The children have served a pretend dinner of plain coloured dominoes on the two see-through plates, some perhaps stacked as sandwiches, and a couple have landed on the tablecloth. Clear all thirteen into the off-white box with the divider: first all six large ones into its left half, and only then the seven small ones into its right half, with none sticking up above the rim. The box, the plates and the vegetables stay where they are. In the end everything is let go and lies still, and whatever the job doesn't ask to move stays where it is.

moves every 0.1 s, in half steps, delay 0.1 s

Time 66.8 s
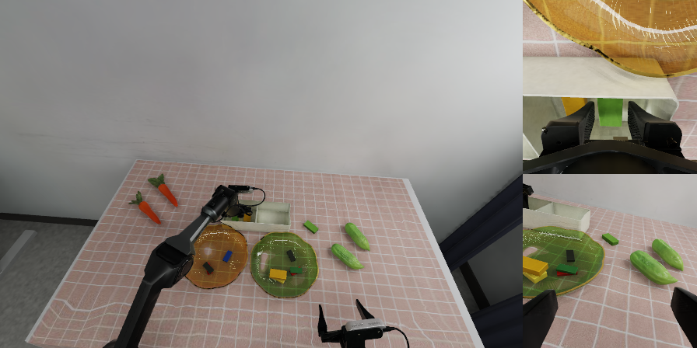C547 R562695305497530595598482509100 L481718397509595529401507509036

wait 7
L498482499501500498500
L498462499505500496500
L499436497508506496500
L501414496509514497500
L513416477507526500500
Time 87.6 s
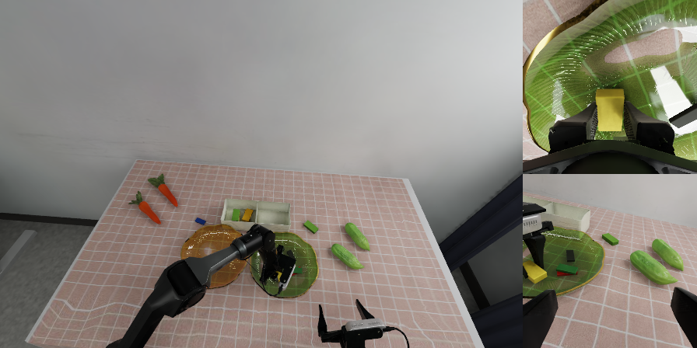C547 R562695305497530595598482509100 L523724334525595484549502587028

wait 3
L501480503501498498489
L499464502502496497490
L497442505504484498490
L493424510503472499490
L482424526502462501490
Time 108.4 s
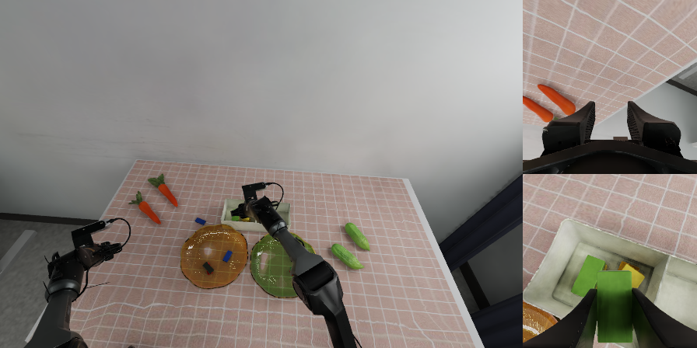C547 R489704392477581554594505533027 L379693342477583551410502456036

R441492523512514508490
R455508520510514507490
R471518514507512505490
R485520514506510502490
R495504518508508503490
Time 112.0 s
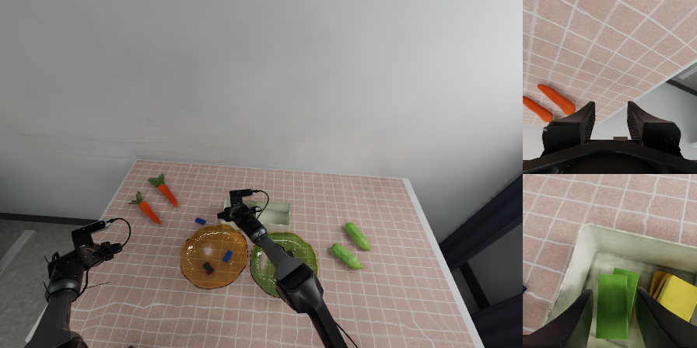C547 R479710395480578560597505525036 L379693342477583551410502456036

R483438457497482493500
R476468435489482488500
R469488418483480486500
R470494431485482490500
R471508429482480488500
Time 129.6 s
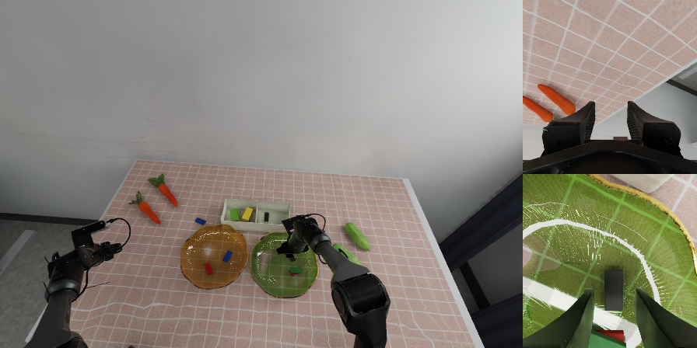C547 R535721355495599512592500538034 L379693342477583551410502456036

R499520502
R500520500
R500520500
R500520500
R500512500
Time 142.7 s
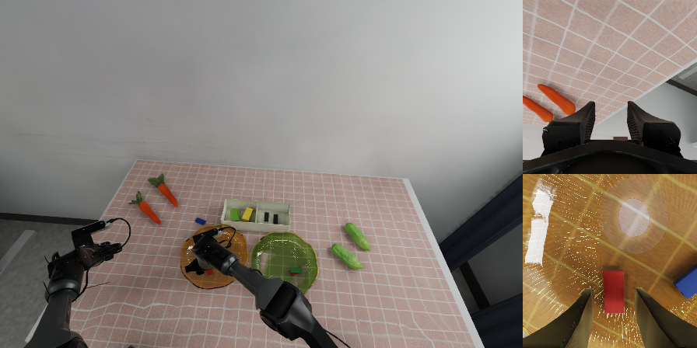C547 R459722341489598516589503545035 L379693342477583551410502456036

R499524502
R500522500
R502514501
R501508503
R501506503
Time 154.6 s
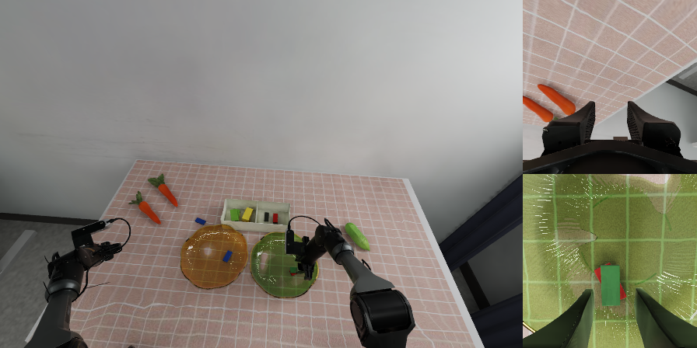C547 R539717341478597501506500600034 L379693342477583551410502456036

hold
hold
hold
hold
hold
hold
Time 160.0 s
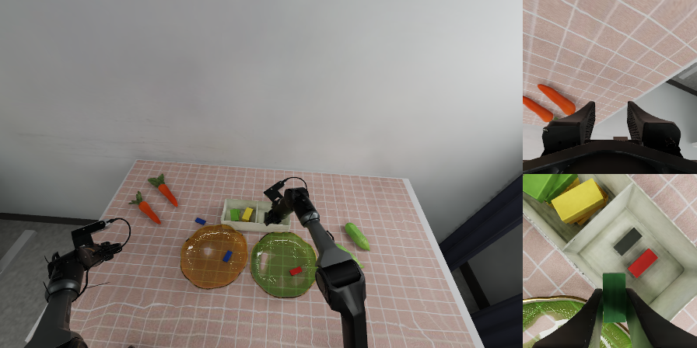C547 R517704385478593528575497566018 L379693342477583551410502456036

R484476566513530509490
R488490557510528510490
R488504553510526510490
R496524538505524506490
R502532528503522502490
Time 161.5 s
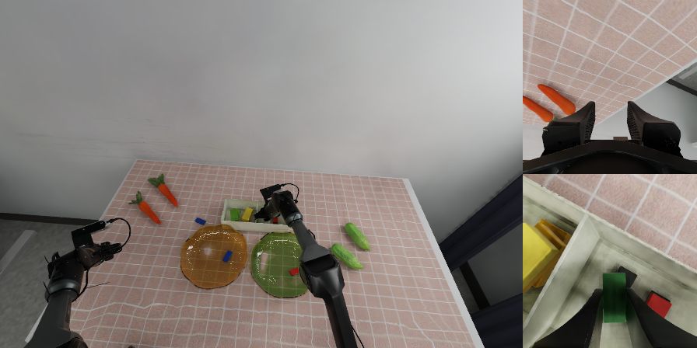C547 R512722397482593531590502544018 L379693342477583551410502456036

R510484510503502499505
R510478510
R509478508
R507478507
R507478507
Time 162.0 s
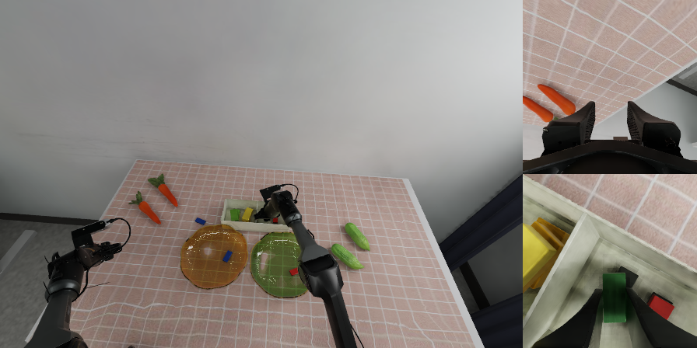C547 R512723397483594530590502545018 L379693342477583551410502456036

R509478508
R507480507
R505484506504500498514
R505488503503500499508
R505490503
R503494502
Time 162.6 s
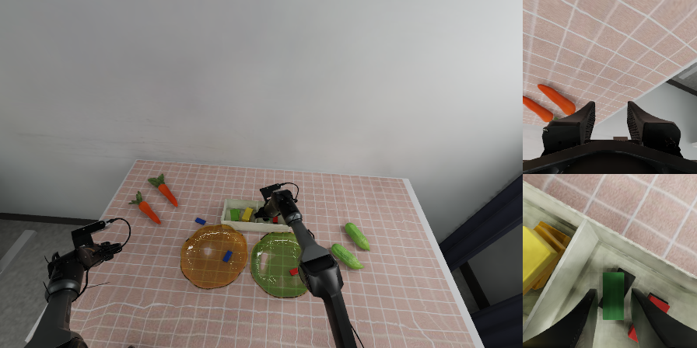C547 R512721397483593531589501545027 L379693342477583551410502456036

R503494502
R503496502
hold
hold
hold
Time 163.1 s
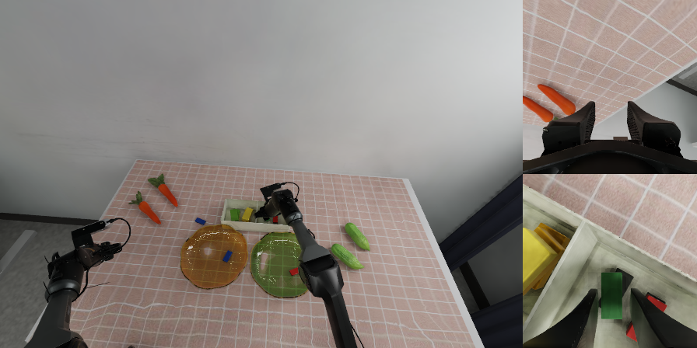C547 R513721398483593532590501544027 L379693342477583551410502456036

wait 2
R498484499504500501500
R498468499508500503500
R498442499511506505500
R498426499512512508500
R506428485503524509500
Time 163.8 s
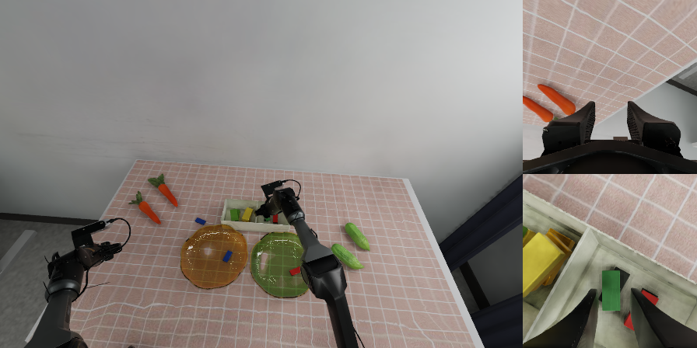C547 R513712397482591536591501542027 L379693342477583551410502456036

R511438466493534510500
R519466448483540508500
R524488434476542507500
R524508429475544505500
R523516428475544505500
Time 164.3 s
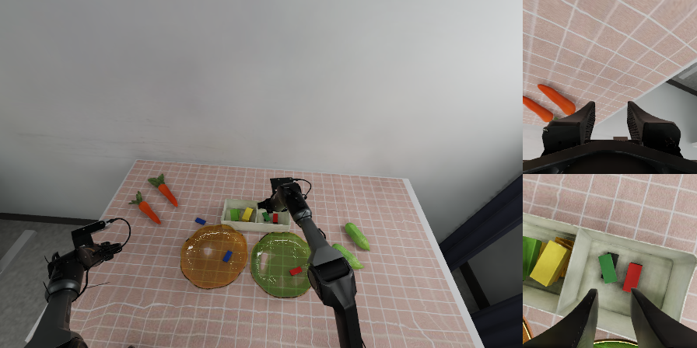C547 R519702388487593533599510511027 L379693342477583551410502456036

R520520431476544503509
R522522433478544504509
R521522434479544503505
R522524435480546501500
R522524435483546500500
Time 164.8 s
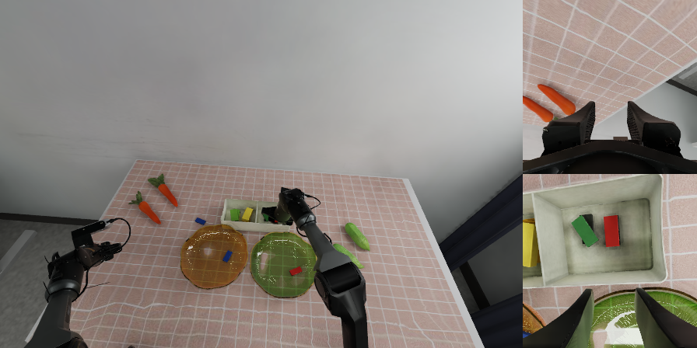C547 R523703377493597525597512480035 L379693342477583551410502456036

R522524435483546500500
R522524435484546499500
R521524437487548498500
R522524435487548498500
R524524434487548498500
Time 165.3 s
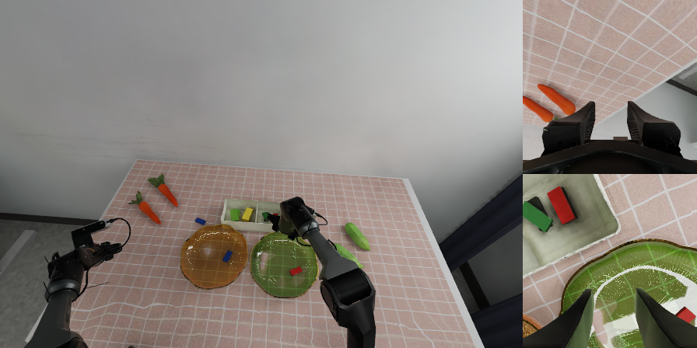C547 R528706364501599517584508447035 L379693342477583551410502456036

R524526434488548497500
R524526434491548496500
R525530432491548496500
R525532432493546495500
R516524455495530497500
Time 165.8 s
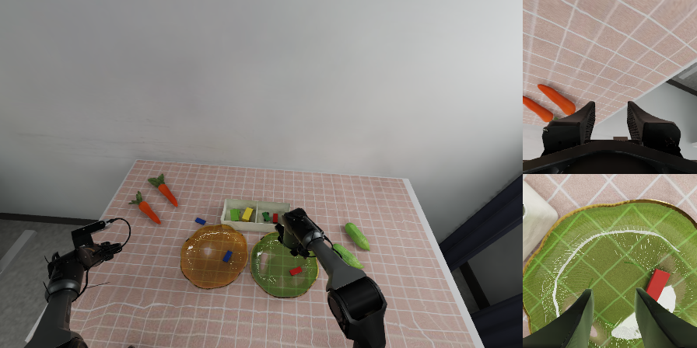C547 R534710350508599508559502419035 L379693342477583551410502456036

R514526461498526496500
R512528465498522496500
R513530463498522496500
R510526468496518495500
R506520477497512498500
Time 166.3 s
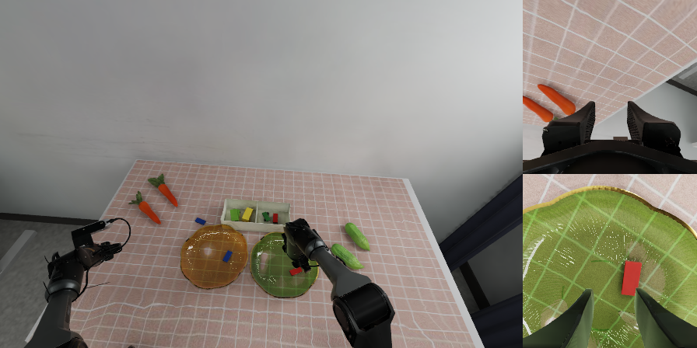C547 R537713344511599506546500411035 L379693342477583551410502456036

R504520483497508498500
R503522485499506497500
R503524485
R502526487498504496500
R502524487497504498500
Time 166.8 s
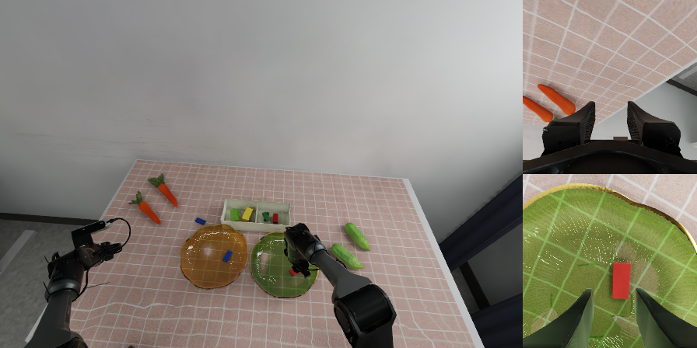C547 R538716342512599506540501409035 L379693342477583551410502456036

R502524487497504498500
R502522489
R501518491
R500516493
R501516491
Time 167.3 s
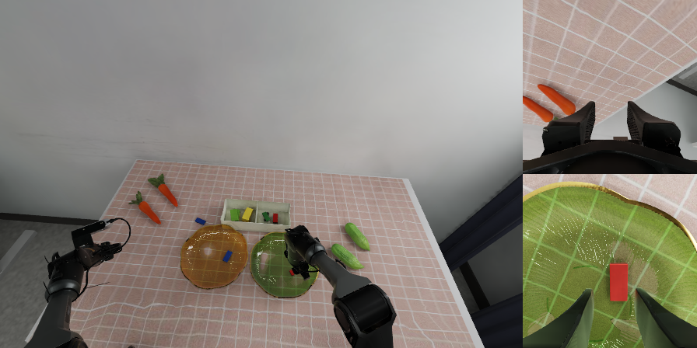C547 R538717341512599506538501407035 L379693342477583551410502456036

R501514491
R500512493
R499510494
R499508497
R501504498
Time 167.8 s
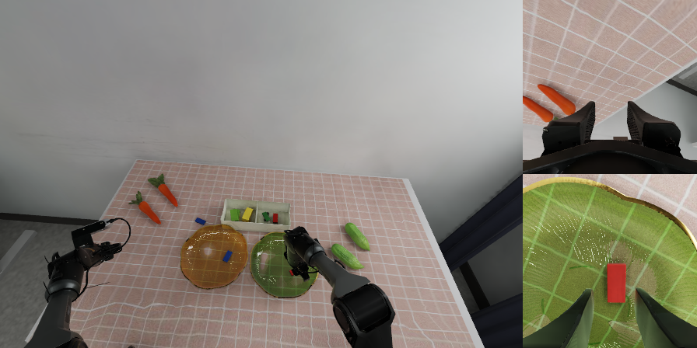C547 R538718340512599505539500408035 L379693342477583551410502456036

hold
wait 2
R504512498
R507520497500504500500
R507524497
R506522499
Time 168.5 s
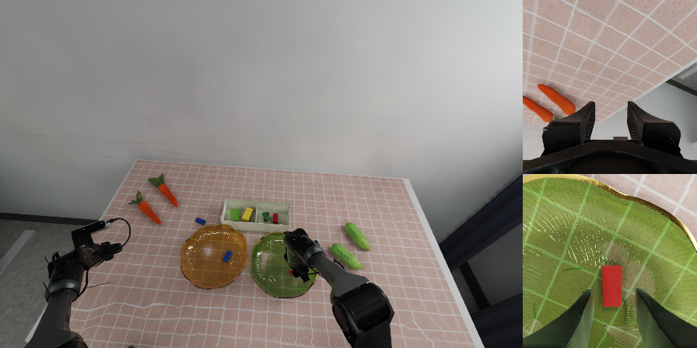C547 R538721339513599504538499408035 L379693342477583551410502456036

R504518501
R503516502
R503516502
R503516502
R503512502
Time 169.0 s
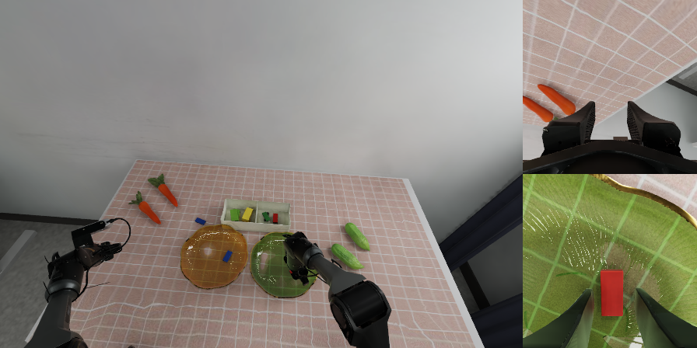C547 R538725339513599505538499408035 L379693342477583551410502456036

R503506502
hold
hold
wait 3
R503500499498502499478
R503500499498502499478
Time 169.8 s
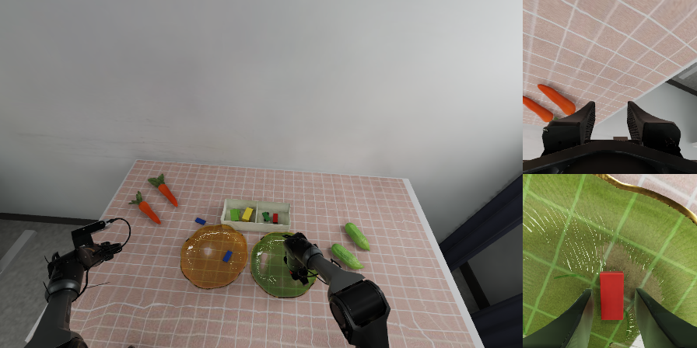C547 R538725339513599504538499407025 L379693342477583551410502456036

R502500501500500500488
R499500502500500500494
R499500502500500500495
R499500502500500500495
R499500502500500500505
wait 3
R499480502500498500490
R499460502
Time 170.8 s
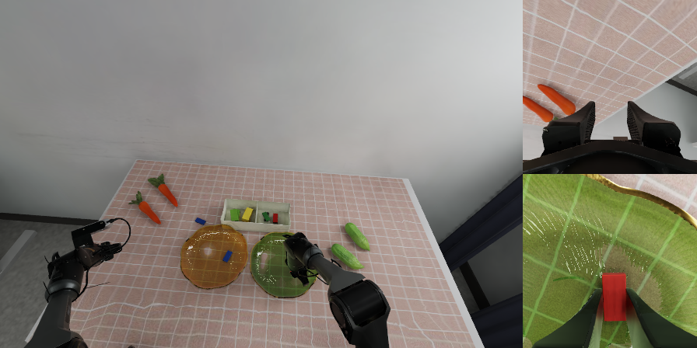C547 R539725339513599504537499407018 L379693342477583551410502456036

R496430509502486501490
R493406517503474502490
R484400545508462503490
R475408568509454504490
R471428577509454504490
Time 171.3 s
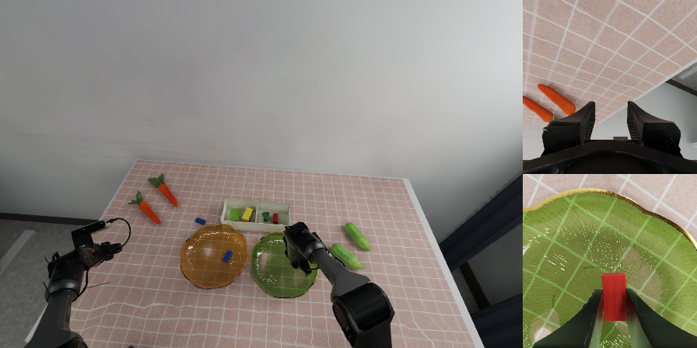C547 R537711347512599510553502415018 L379693342477583551410502456036

R472450576508454503490
R478470553504466501490
R477474555506464502490
R474474562509462501490
R478476553507468500490
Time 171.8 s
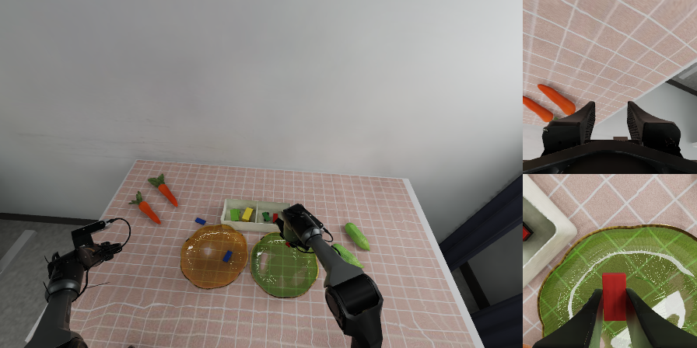C547 R532706363507598517574506433018 L379693342477583551410502456036

R477474555510466500490
R474472562513464499490
R479474551510470500490
R477474555513468499490
R474472562514464500490
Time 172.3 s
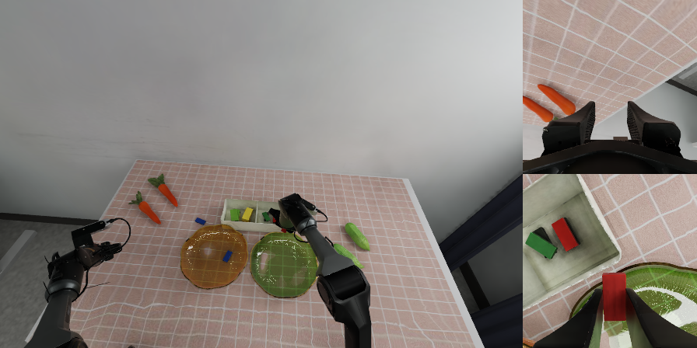C547 R529705375504597525587509451018 L379693342477583551410502456036

R477472552513470499490
R476474556516468499490
R474474567517466497490
R476474556516470499490
R477486555514472497490
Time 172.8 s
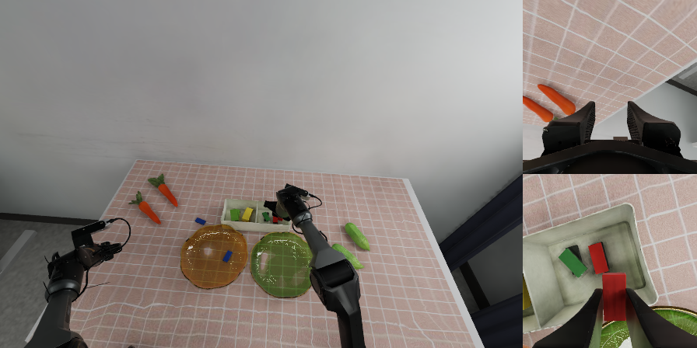C547 R525704388500594534596510473018 L379693342477583551410502456036

R476500556514472497490
R481520542508472496490
R486532524502474494490
R487530513501478496490
R488512511501484498490
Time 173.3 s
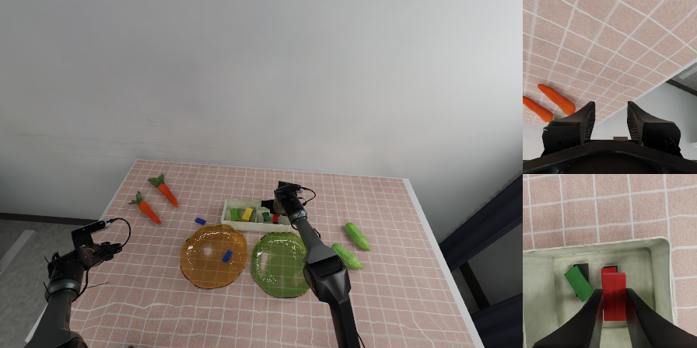C547 R523713395499594534599505489018 L379693342477583551410502456036

R487504508502490501490
R490498508501496503490
R491498503
R492496502499498502490
R493496500
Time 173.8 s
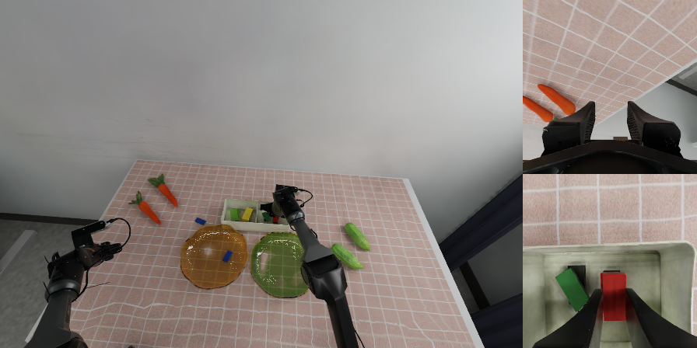C547 R523718396499595532600503492018 L379693342477583551410502456036

R493496500497498501490
R492496497
R492494497498498503490
R491486499501498503505
R491484499
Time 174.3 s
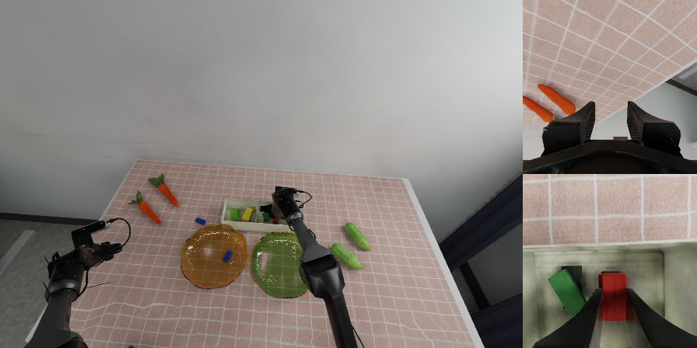C547 R523721396500595530600502492018 L379693342477583551410502456036

R491482499
R491482499
R491482499
R491482499
R494482498
R494484498501498503514
R496484499501498503508
R497486501
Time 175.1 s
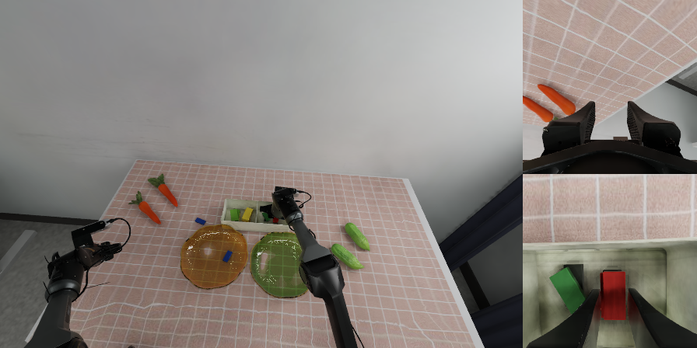C547 R522720396499596530600503493028 L379693342477583551410502456036

R499490502
R500494500
hold
hold
hold
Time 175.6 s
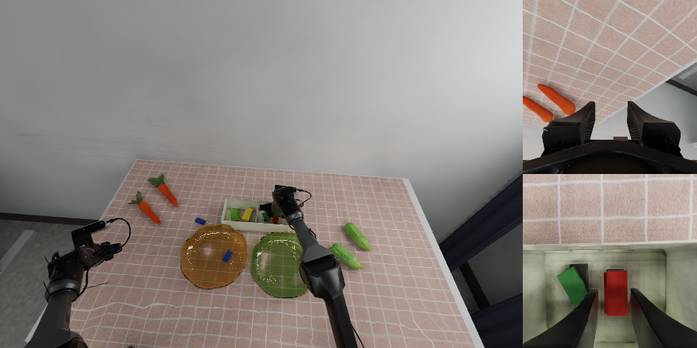C547 R522718396498595530600504493026 L379693342477583551410502456036

R500504500
R500504500
R500504500
R500504500
R500504500
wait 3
R500488500504500501500
R500472500509500501500
R497444498512502503500
R491416499515504506500
R474416482513506506500
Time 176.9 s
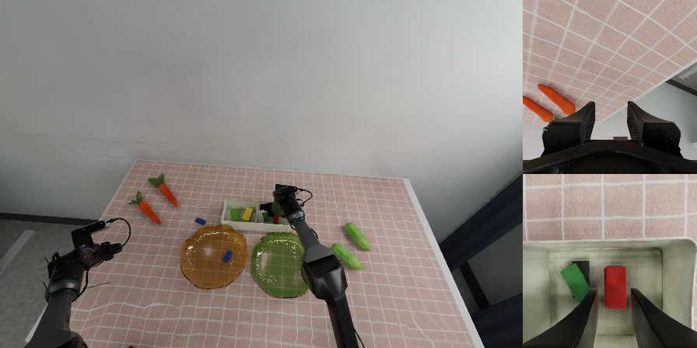C547 R522712395497594534600506493026 L379693342477583551410502456036

R457428463508510506500
R440458447501510506500
R434484438497510505500
R435498436495512504500
R457500456497510501500
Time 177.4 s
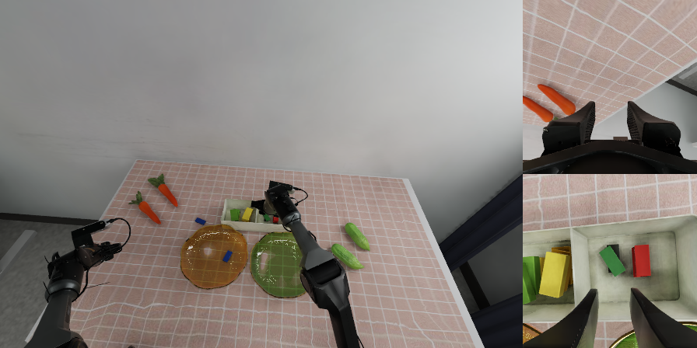C547 R511703386495594535599510487026 L379693342477583551410502456036

R457500461499510502509
R451502454497510501509
R445506446496512502505
R459504457497510501500
R456506455497508501500
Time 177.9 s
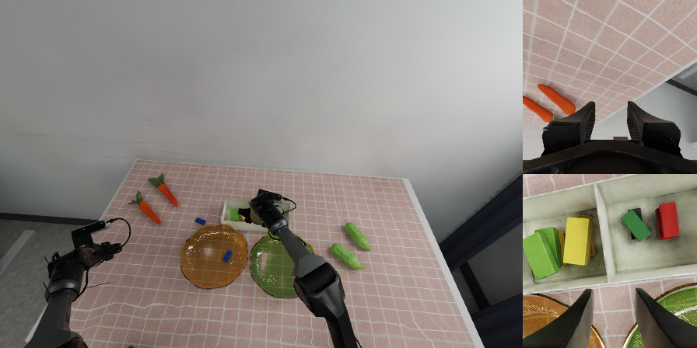C547 R499705377495594533597512479034 L379693342477583551410502456036

R452506450497510501500
R446508444496512502500
R460506456497510501500
R458508455497510501500
R455512450497510501500
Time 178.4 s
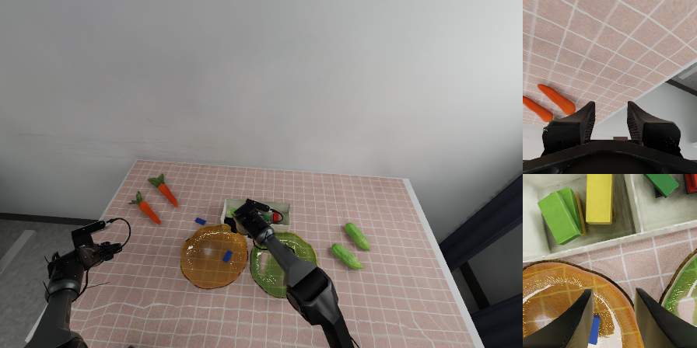C547 R488706367496595531595513473034 L379693342477583551410502456036

R448518445497512501500
R463516458498510499500
R466522462497508498500
R472534464495506497500
R475538469495508497500
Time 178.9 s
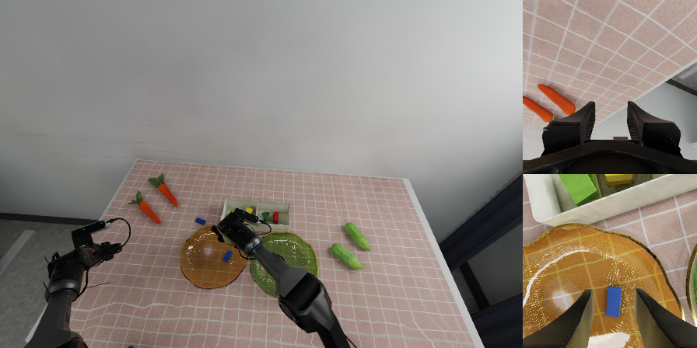C547 R479708359495595530593515468034 L379693342477583551410502456036

R478536473497506498500
R481532475498504496500
R490524483
R495524489499502494500
R499526494497502493500
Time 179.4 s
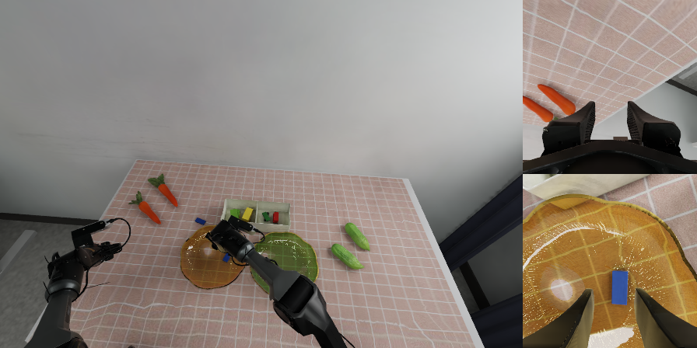C547 R475713355497596528592513464034 L379693342477583551410502456036

R499528494497502493500
R498526496497502493500
R496520495496502495500
R496518495496502495500
R498514496
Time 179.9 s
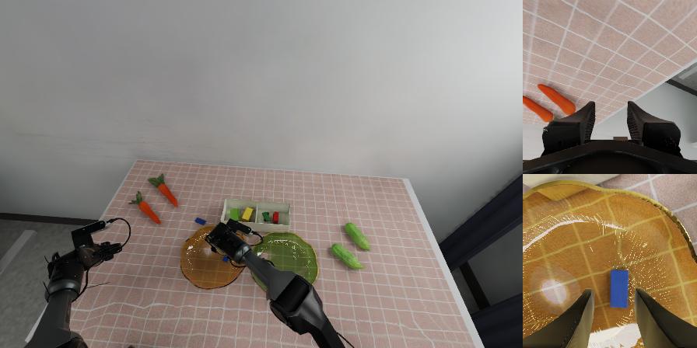C547 R475717354499597526592511464034 L379693342477583551410502456036

R498508496
R498506496
R499504497
R499502497
R499502497
hold
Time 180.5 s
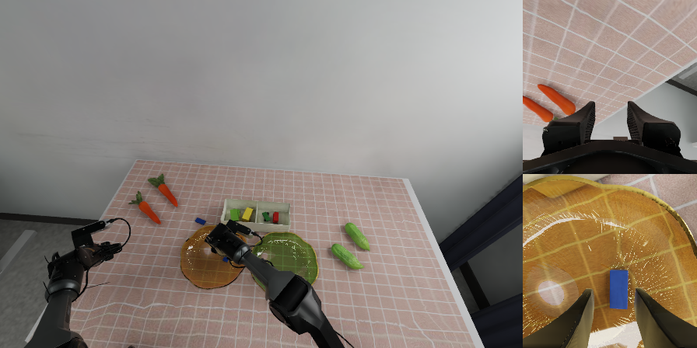C547 R475718354499597525592510463034 L379693342477583551410502456036

hold
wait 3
R503510499
R504520498
R505524496
R504522498499500497500
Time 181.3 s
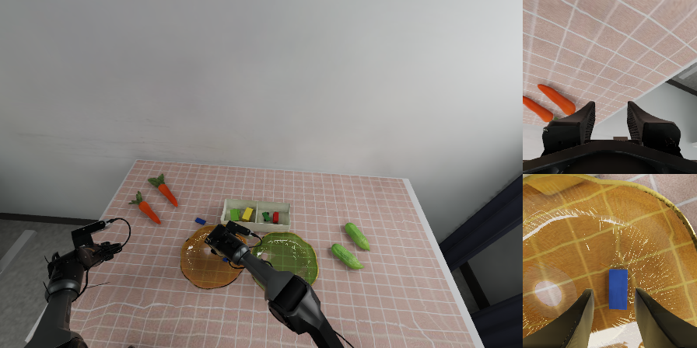C547 R475720353501597525592509463034 L379693342477583551410502456036

R501522498
R497520501
R497522501
R496522502
R496516502
